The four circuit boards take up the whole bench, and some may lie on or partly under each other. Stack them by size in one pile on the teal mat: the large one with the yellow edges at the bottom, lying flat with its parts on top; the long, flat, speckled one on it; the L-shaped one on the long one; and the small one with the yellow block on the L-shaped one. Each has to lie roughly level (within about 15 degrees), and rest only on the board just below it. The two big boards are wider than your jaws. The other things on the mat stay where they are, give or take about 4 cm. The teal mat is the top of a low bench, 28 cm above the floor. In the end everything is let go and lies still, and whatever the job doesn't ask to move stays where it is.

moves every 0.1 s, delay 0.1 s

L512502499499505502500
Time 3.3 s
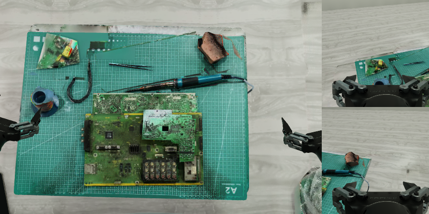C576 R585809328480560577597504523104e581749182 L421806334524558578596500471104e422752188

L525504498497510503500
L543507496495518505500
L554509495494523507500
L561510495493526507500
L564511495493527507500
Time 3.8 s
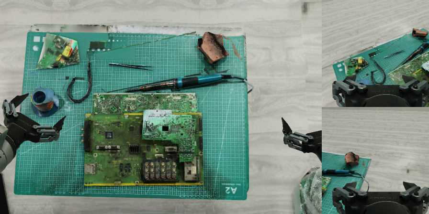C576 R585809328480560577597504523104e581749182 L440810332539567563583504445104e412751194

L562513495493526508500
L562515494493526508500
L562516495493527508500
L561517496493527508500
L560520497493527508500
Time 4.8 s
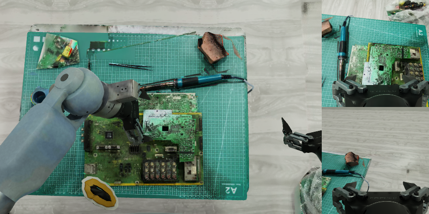C576 R585809328480560577597504523104e581749182 L500829325547588497504494400104e412753252

L508511500498506502500
L502504501
hold
hold
hold
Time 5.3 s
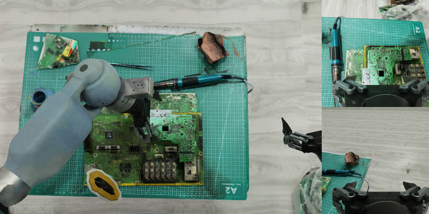C576 R585809328480560577597504523104e581749182 L504833325545589491496492400104e418754259

L502512499
L504524499
L504530497
L503529497
L502519498
L501510498
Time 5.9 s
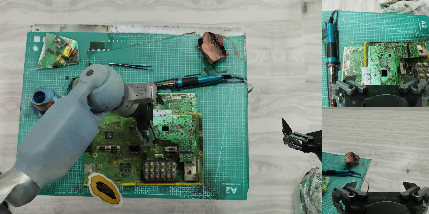C576 R585809328480560577597504523104e581749182 L505844325545589491496492400104e422755259

L500504500501500500460
L500502500501500500460
L501501499500500500460
L500500500500500500460
L500500500500500500460
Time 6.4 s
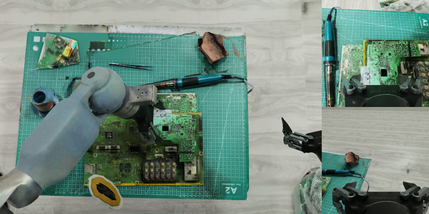C576 R585809328480560577597504523104e581749182 L505846325545589492496493400083e423756258

L500500500500500500460
L500488500
L500476500
L501470501
L501471502
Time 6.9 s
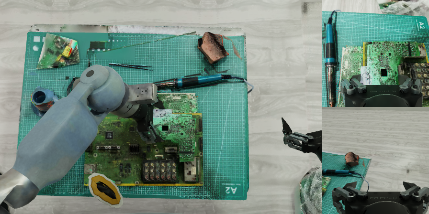C576 R585809328480560577597504523104e581749182 L505840324544589491496492400083e421755258

L501483502
L501493502
hold
hold
R487502498499495498500 L487498498500493501490
R475503496498491496500 L474497495500487501490
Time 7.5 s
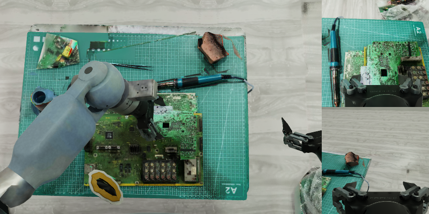C576 R585809328479560577597503524104e582749182 L505835325544589493498493400083e418754256

R455505493496484494500 L456498489501480500490
R443508490495480492500 L446497485501474500490
R436508490495478492460 L438500482501472501490
R433508490494477492460 L439500482501471501490e508509416
R434507491494476491460 L437502481501470501490e541516410
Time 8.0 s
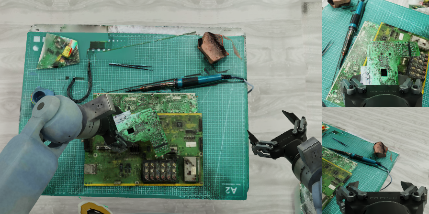C576 R560814323466570562585494553085e591747187 L479834320541590513539496408083e409755231

R434507492495476491469 L439502480501468499490
R435509492495477492481 L435505481500468500490
R434511490495477492490 L433506483500469501490
R436513491495476491500 L435509483501469500490
R436514491494476491500 L433511483501469501490
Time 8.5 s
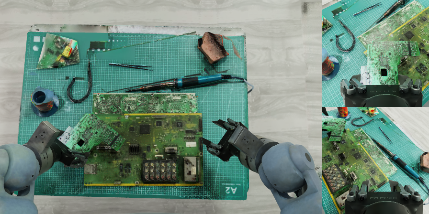C576 R527820317457582537553490584045e598751208 L446837312526590534582498443083e432759197

R438516492495477491500 L440516483501470501490
R434517490494478493500 L446519486501472501490
R444521492494479491500e462515549 L466521488500480500490e520500498
R447522494495480492500e460511548 L481520494500487500490e505499499
R460520494496484494500 L494515496500494500490
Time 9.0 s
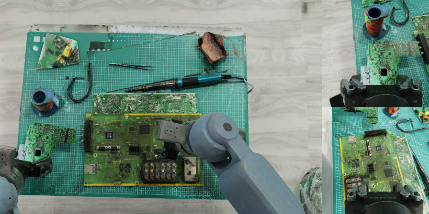C576 R496829311462592511513493599045e582760231 L420845306506590544599501485083e449758191

R475517496497489495500 L500511497
R490510499498495497500 L502506500e488499497
R497503500 L501503500e484498496
Re496502496 L500502498499501500521
Re496502495 L501501498499500499521
